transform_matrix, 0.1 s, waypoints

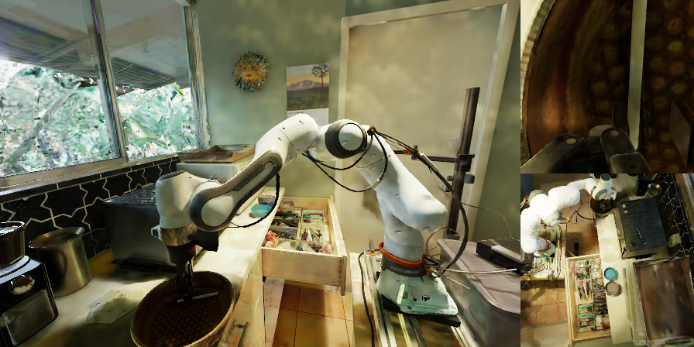R 593 375 44, -3 1 -100, -55 83 3, 32. Camera 202 768 495, 36 -91 -21, -93 -36 -4
matrix: -0.832 -0.554 -0.029 0.593 -0.555 0.832 0.012 0.375 0.018 0.026 -0.999 0.044; gripper: 0.032

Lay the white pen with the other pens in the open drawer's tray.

matrix: -0.844 -0.536 -0.008 0.593 -0.536 0.845 -0.003 0.370 0.008 0.002 -1.000 0.024
